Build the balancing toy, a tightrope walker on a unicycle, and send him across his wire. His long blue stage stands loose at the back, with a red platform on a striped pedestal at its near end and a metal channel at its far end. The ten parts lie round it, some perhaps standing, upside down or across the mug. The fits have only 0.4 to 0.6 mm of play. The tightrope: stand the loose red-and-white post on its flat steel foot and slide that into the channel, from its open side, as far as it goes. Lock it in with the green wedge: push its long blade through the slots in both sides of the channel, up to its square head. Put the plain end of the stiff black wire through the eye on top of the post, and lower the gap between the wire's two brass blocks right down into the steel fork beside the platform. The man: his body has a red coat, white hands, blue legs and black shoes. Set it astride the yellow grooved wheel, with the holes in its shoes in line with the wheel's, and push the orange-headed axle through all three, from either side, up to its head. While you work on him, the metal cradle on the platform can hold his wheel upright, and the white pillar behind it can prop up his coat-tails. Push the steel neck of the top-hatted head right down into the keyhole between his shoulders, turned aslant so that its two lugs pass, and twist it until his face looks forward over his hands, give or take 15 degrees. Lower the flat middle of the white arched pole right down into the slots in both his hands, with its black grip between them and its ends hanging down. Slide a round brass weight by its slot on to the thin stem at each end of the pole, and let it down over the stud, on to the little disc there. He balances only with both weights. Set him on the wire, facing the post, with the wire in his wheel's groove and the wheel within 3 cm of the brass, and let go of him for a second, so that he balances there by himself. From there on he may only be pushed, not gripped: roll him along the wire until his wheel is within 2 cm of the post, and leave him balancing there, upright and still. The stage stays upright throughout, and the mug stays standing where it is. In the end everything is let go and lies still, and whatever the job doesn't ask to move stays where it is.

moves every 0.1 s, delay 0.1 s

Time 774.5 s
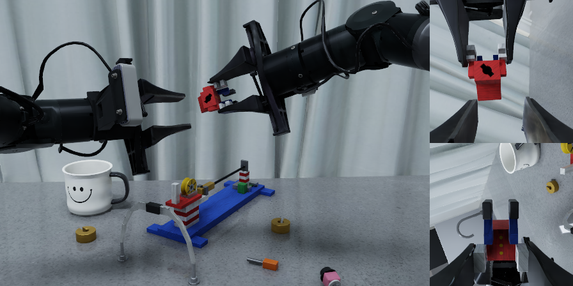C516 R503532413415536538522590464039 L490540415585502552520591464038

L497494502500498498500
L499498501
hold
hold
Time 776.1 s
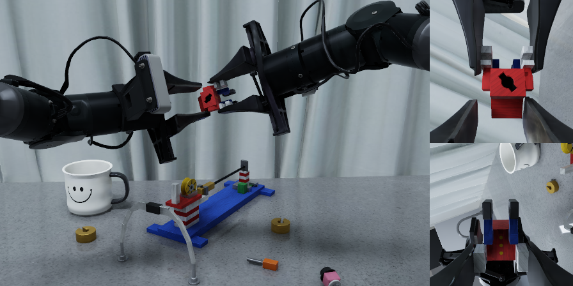C516 R503532413415536538522590464039 L497537422582498557527589464038

L507501502
L505500500
L503500499
L503500499
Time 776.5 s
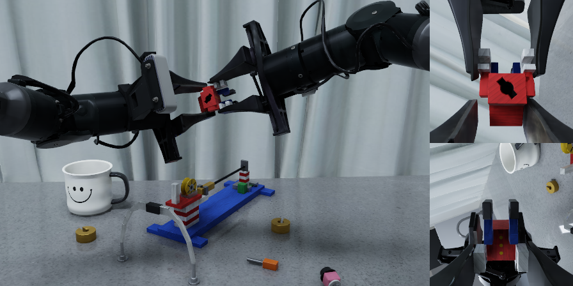C516 R503532413415536538522590463039 L499537423582498557527589464038

L502501499
L502501498
L502501498
L502501498
L502500499
L501500499
hold
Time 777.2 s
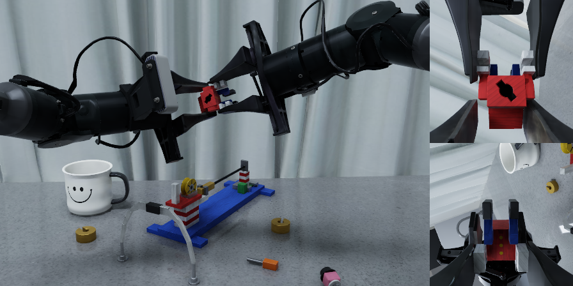C516 R503532413415537538523590463039 L499538423583498556526590464038

hold
hold
hold
hold
L500499499500500500474
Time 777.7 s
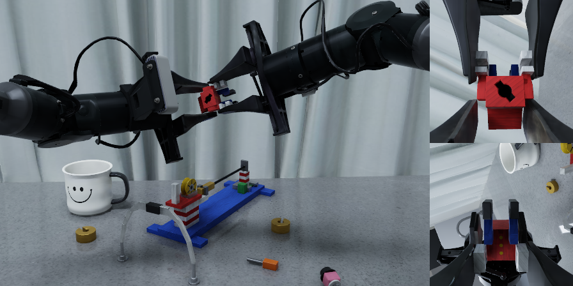C516 R503532413415537538523590463039 L499538423583499556526590464038

L500500500500500500474
L500500500500500500487
L499499500501500500489
L499499500500500500489
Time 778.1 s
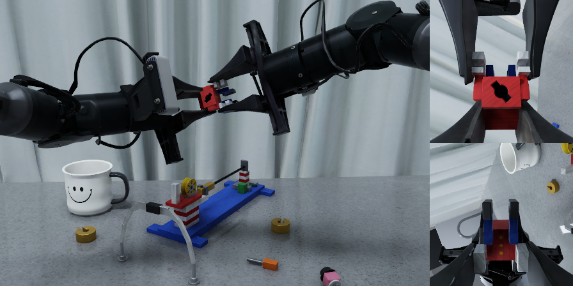C516 R503532413415536538522590464039 L500538423583499556525590464024

L499499500500500500489
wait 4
R499501499500499499514
R499501498500498499511
R507498494500498499506
R513494492
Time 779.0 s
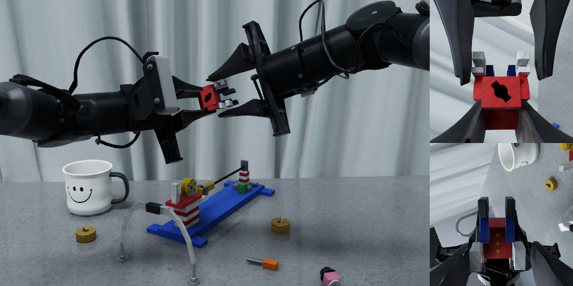C516 R503533412414537536523590463049 L500538423583499555525590464024

R516492491
R513494494
R512494497
R511495499
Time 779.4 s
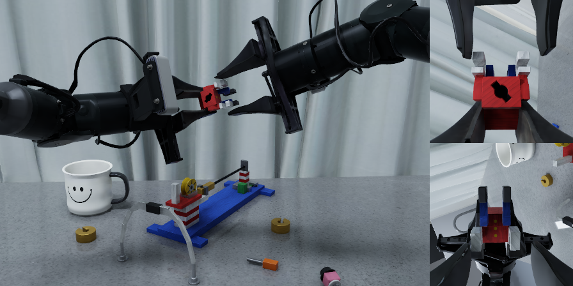C516 R506531409414538535525590463049 L500538422584499555525590464024

R511494499500502501500
R511494500
R510494500
R511494500501502501500
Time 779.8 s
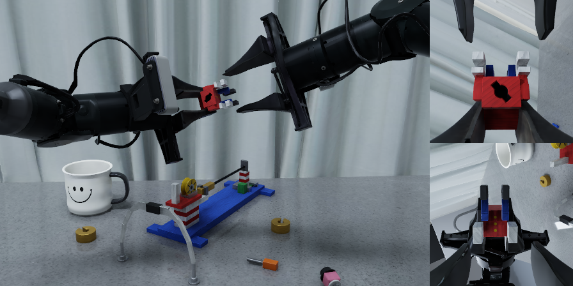C516 R509530409415538536525590464049 L500538422583499555525590464024

R510494500
R507495501
R504497502
R502498503
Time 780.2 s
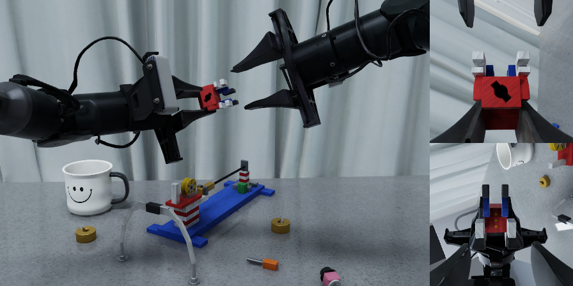C516 R511529408415538536524590464049 L500538423583499555525590464024

R502498503
R502498503
R502498503
R502499503
R501499502
hold
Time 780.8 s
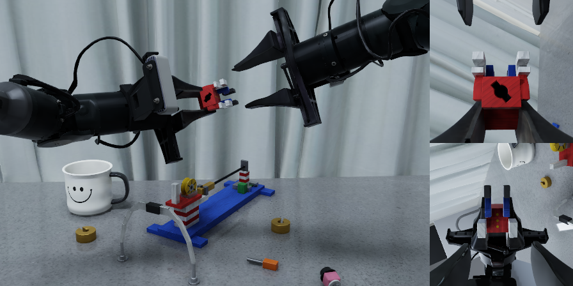C516 R512528408415537537524590464049 L500538423583499555525590464024

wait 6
R508502508506500496500 L493492511500493498490
R516505515512499491500 L487484523500486495490
R515505514512499492500 L487483522501487495490
R515507514513498490500 L485482524500485495490
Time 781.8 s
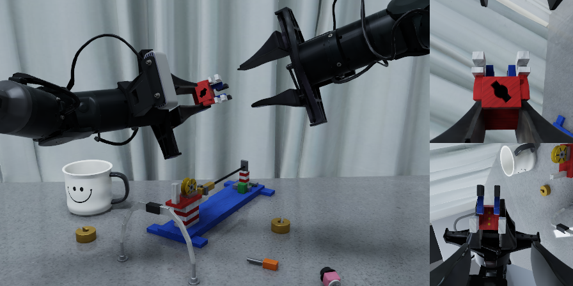C516 R515528411416537539527592471049 L496536427578497563531589466024

R516509515515496487500 L483483526499483495490
R512509512511497490500 L488487519499487497490
R512510512512496488500 L485489519498486496490
R513509512515495487500 L483490521496485496490
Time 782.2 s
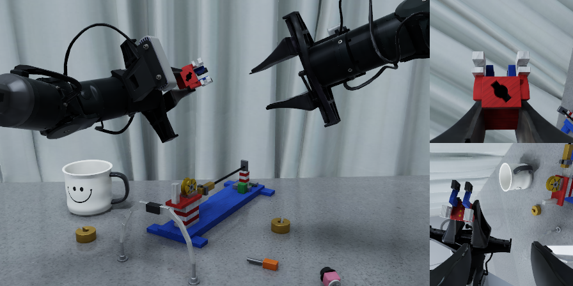C516 R520530415418539543536592486049 L489532436563495577543585470024

R515510514517493484500 L481494522493483496490
R516511514518492483500 L480498521490483496490
R515511512518492483500 L482506517488485496490
R513511510518491483500 L485509515486486497490
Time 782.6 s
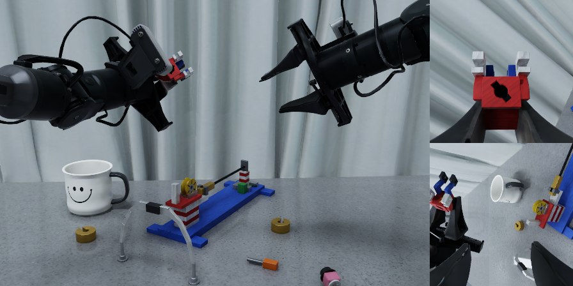C516 R525532420421542546549587506049 L480532444544501590556578472024

R512511509517490482500 L487512511486487497490
R511511509517490482500 L487513509486488497490
R510511508516490482500 L486512506487488497490
R509510507516489483500 L486511505487487497490
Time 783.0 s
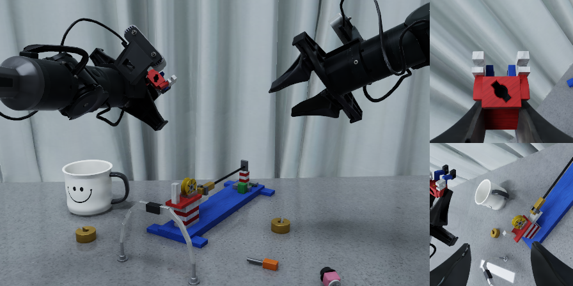C516 R529535424424545547562573528049 L472538447526517595569566469024

R508509506516489483500 L487511502487487498490
R508509505516488483500 L487512500487488498490
R506510504516488483500 L490515496487490499490
R505510504516487483500 L493517494486491500490
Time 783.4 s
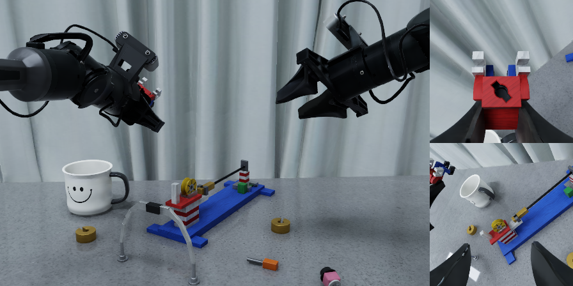C516 R532537427427548548568555549049 L466545446511536593581551471024

R504510504515487484500 L499519490484494500490
R503510503515487484500 L503519487484496501490
R502510502514486484500 L508519483483499501490
R500510502514486484500 L512519481483502502490
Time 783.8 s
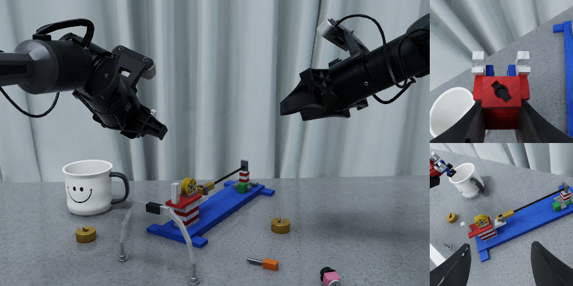C516 R533540429428551547567532567049 L466555439506557582589535469024

R498510501513485484500 L518516480484505502490
R495511501513485485500 L523514479484507502490
R495508499509488490500 L517506488491507503490
R489509497507488491500 L521497496497508503490
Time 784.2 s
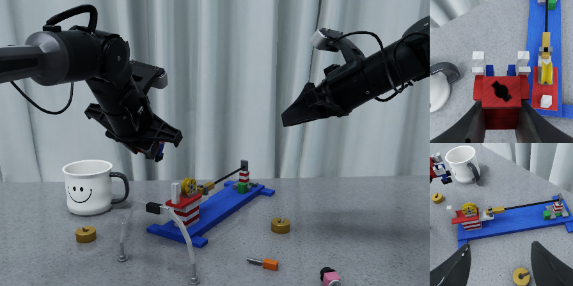C516 R533542431430555546560510580049 L474561429513575565590519460024

R484510496506487492500 L528490503501509503490
R481511496506486492500 L532488505503509502490
R472511492502486494500 L525492508505508503490
R466511488499487497500 L514495512508505505490
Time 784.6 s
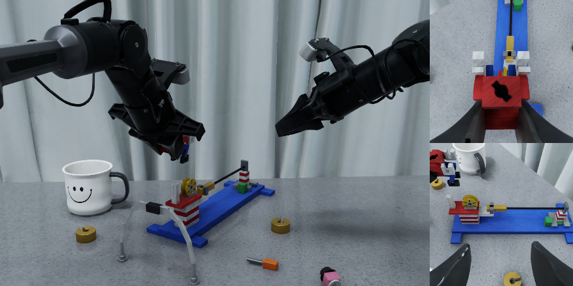C516 R529545431429557542550498587049 L485560427521578559587512453024

R465510486497489498500 L506497514509504506490
R469508486497490499500 L503495516510503505490
R479504489498493499500 L501492515511502505490
R489501492498496499500 L499496514511502505490
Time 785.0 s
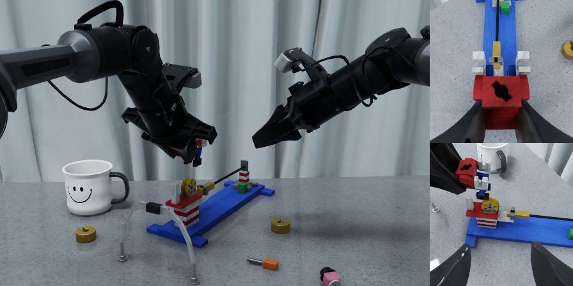C516 R519549429426558533540498592049 L489562428524578558586511450024

R494499494 L497501512510502506490
R497498495 L495504511509502506490
R497499495 L495503510508501506490
R497499494 L494501509508501506490
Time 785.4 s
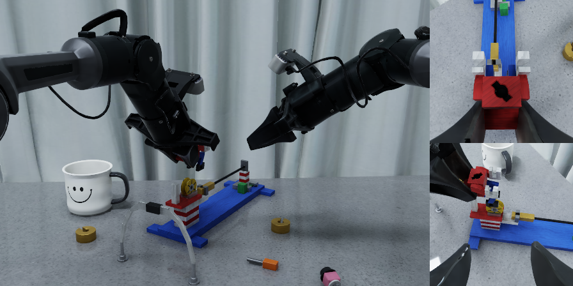C516 R518549428426559532538498592049 L490565429524577559586511450024

R497499495 L494500509508502506490
R498500496 L494501508508502507490
R499499498 L494500508508502507490
L494499508508502507490
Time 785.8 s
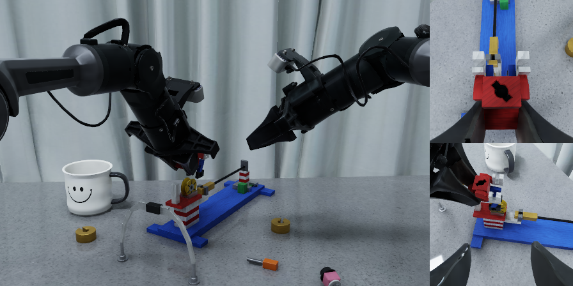C516 R518549427426559531538499593049 L489568428523578558586511450024

L495495509509502506490
L495493509509502506490
L495492509509502506490
L495491509509503506490
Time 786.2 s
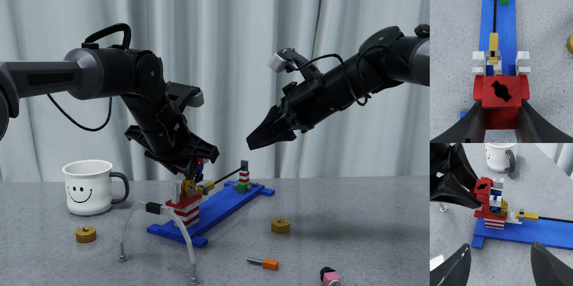C516 R518549427426559531538499593049 L489569428523578558586511451024

L495491509509503506490
L495491509509503506490
L495492507507502506490
L495494505505502505490
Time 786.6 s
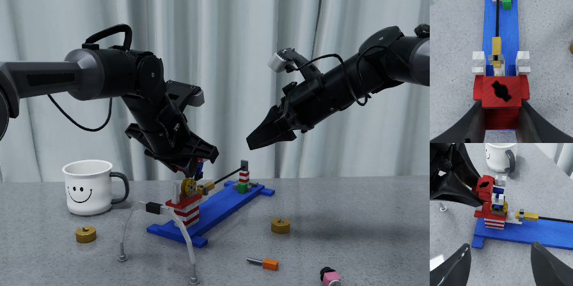C516 R518549427426559531538499593049 L489569430522577560586514450024

L497496503504501503490
L498496502
L499498501
hold
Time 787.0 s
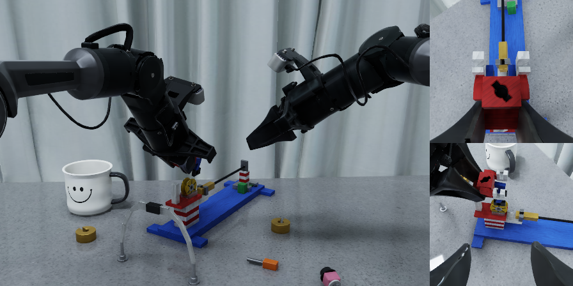C516 R518549427426559531538499593049 L488567431520575563584519450024

hold
hold
L500503500
L499504500499500500490
L499505500
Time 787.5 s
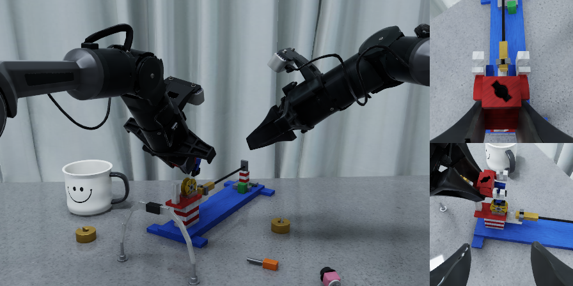C516 R518549427426559531538499593049 L488568431520575563584519450024

L498506500499500501490
L498505500
L498503500
L499502501
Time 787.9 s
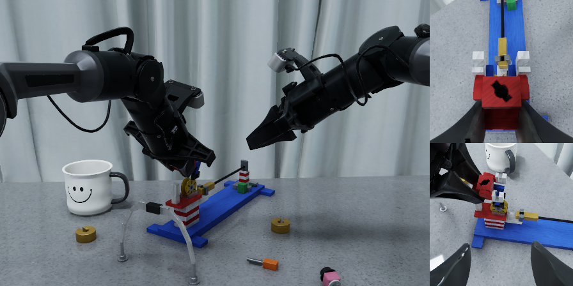C516 R518549427426559531538499593049 L488569430520576562584519449024

hold
L499501501
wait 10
L500502500
L501503501
L501504500
L501504500
L500503500
L499503500
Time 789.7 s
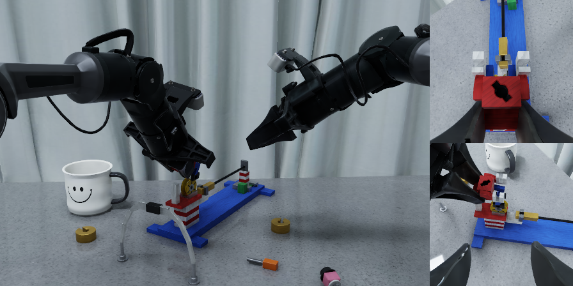C516 R518549427426559531538499593049 L487570431520576562584520449024

L498502501
L497502501
L498502501
hold
hold
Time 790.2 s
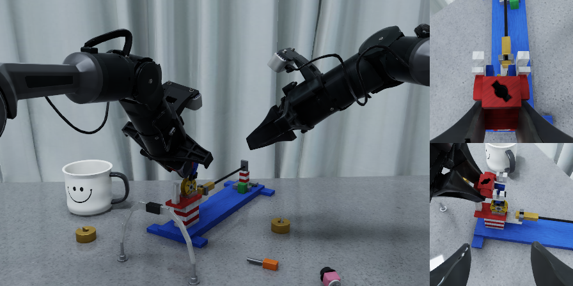C516 R518549427426559531538499593049 L487570431519575563584520449024

L501502499
L501502499
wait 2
L501502500
L501502500
L501503500
L501503499
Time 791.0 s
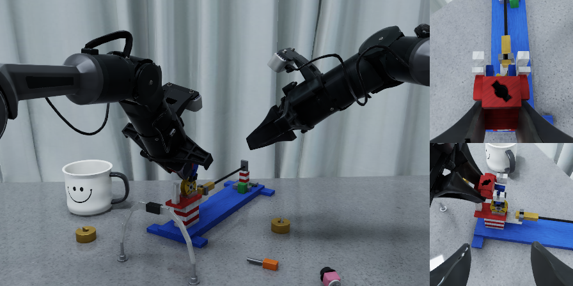C516 R518549427426559531538499593049 L487570431519576562584520449024

L501503499499501499490
L501503499499501498490
L501504498498501497490
L501502499497501496490
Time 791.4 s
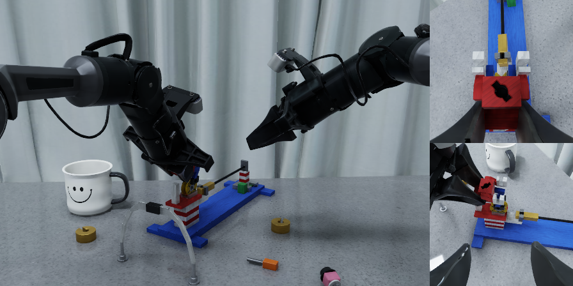C516 R518549427426559531538499593049 L487571431521576562584518449024

L500501499497500496490
L500501499497500496490
L500501499497500496490
L500501499497501496490
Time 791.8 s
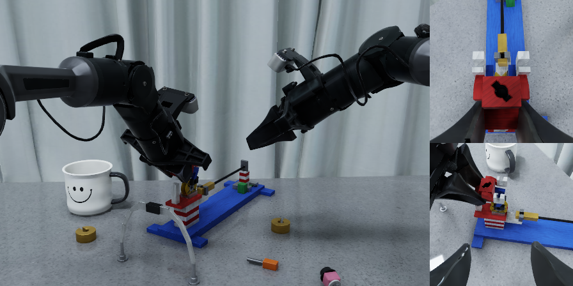C516 R518549427426559531538499593049 L487572431524576560585513449024

L499501499497501497490
L499501500497500497490
L499501500498500498490
hold
